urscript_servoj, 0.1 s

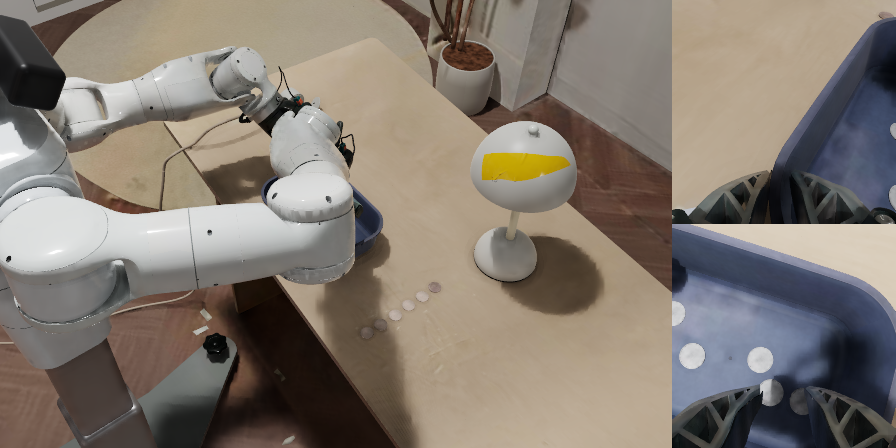R joints -3 -67 -21 -85 139 31 -48, 488 -19 70, 29 10 -95, 33 -94 1, 33. L joints 57 -63 -64 -66 -2 30 -56, 560 130 47, 38 -60 -71, -83 -56 4, 11. Camera -43 -792 1086, 38 55 -74, 82 -57 0
servoj([-0.0555, -1.1737, -0.3664, -1.4862, 2.4182, 0.5430, -0.8455]) # right
rq_move(156) # right
servoj([0.9861, -1.1028, -1.1119, -1.1469, -0.0335, 0.5149, -0.9714]) # left
rq_move(223) # left

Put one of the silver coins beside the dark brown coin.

servoj([-0.0844, -1.2190, -0.3655, -1.4286, 2.4049, 0.5267, -0.8322]) # right
rq_move(155) # right
rq_move(245) # left
